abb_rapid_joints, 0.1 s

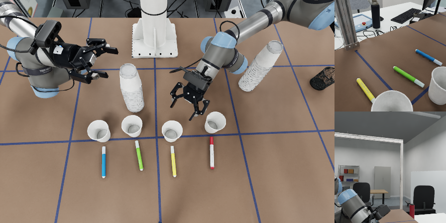R joints 42 -65 85 29 102 28, 486 -132 396, 27 96 9, 96 -27 0, 88. L joints -32 -119 -90 -145 -85 -35, 561 84 172, 58 -49 -65, -65 -76 -1, 87. Camera 840 -15 825, -41 7 -91, 6 100 5
T_ROB_R: MoveAbsJ [42.4,-65.4,85.1,29.1,101.7,28.1], vmax, fine, tool0;
T_ROB_R: g_MoveTo 87.6;
T_ROB_L: MoveAbsJ [-32.0,-119.4,-90.0,-144.6,-84.9,-35.5], vmax, fine, tool0;
T_ROB_L: g_MoveTo 87.3;

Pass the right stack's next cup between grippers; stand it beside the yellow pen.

T_ROB_L: MoveAbsJ [-32.3,-119.2,-90.8,-143.9,-85.1,-35.4], vmax, fine, tool0;
T_ROB_L: g_MoveTo 87.6;
